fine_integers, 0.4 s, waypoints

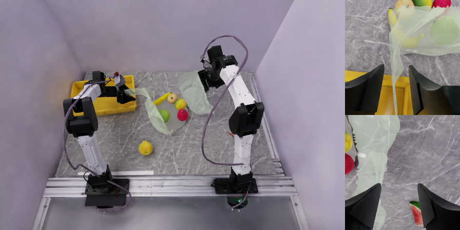R 463 -207 188, 42 6 -91, 36 -93 10, 58. L 460 216 123, 25 -93 -26, -96 -27 4, 40. Camera -177 8 952, 52 -1 -85, -1 -100 1
46315,-20727,18754,29879,5944,6760,5783,46030,21646,12321,16340,-12046,12073,4006

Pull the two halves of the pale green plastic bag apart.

45752,-18953,17832,30426,5992,6645,3993,45604,21553,14210,18379,-13043,10059,4022
